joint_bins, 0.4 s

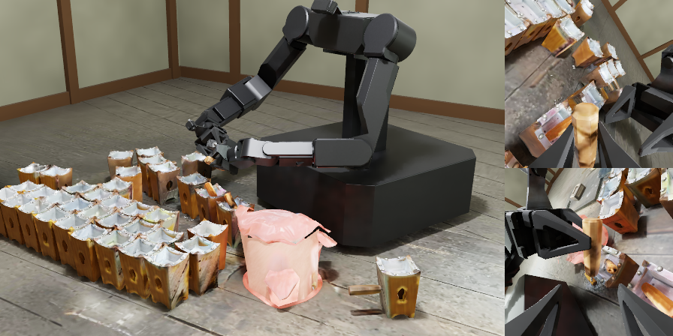R joints -16 37 32 -80 -88 28 47, 413 -156 274, 27 88 -39, 50 -47 -72, 55. L joints 26 -6 -39 72 67 -9 -43, 458 -98 270, 26 -88 -40, -51 -47 72, 22. Camera 1383 1485 916, -53 -78 -34, -83 56 0

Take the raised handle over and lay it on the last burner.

124 114 132 134 139 123 124 142 128 128 128 128 128 128 128 0
